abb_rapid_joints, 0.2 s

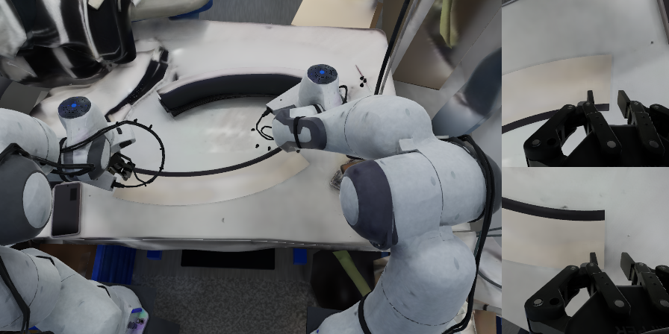R joints 11 20 4 -126 -4 146 154, 533 -157 66, -1 0 -100, 68 -73 0, 37. L joints -26 -1 35 -159 2 157 19, 371 368 64, -3 -1 -100, 21 98 -1, 38. Camera -36 -42 1112, 41 3 -91, 11 -99 2
T_ROB_R: MoveAbsJ [11.3,20.4,4.4,-126.4,-3.8,146.4,154.4], vmax, fine, tool0;
T_ROB_R: g_MoveTo 37.3;
T_ROB_L: MoveAbsJ [-25.6,-1.1,35.5,-159.2,2.2,157.0,18.8], vmax, fine, tool0;
T_ROB_L: g_MoveTo 37.8;

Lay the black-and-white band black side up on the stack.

T_ROB_R: MoveAbsJ [13.7,20.9,2.1,-126.0,-2.5,146.4,153.4], vmax, fine, tool0;
T_ROB_R: g_MoveTo 37.9;
T_ROB_L: MoveAbsJ [-25.3,0.8,35.8,-157.4,-0.3,158.4,22.3], vmax, fine, tool0;
T_ROB_L: g_MoveTo 38.0;
